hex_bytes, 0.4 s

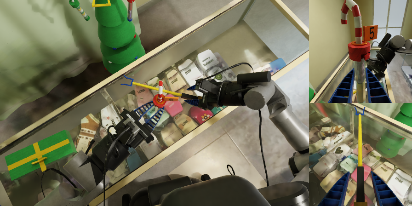R 143 872 262, -72 67 18, 25 0 97, 45. L 11 645 159, 71 1 70, 70 1 -71, 22. Camera 910, 0 97 25, 100 0 0

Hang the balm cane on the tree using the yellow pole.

7F880380A8008008008FF800800800800800800FFF
